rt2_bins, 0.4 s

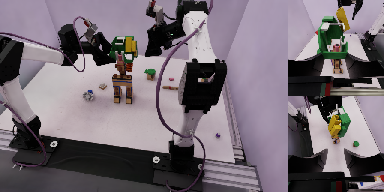R 305 -143 331, 21 83 -51, 97 -25 -2, 60. L 345 19 260, 8 -100 5, -100 -8 -2, 67. Camera -346 -219 727, 70 11 -71, 15 -99 0

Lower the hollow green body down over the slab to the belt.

0 128 128 128 128 128 128 90 124 130 122 139 139 129 104
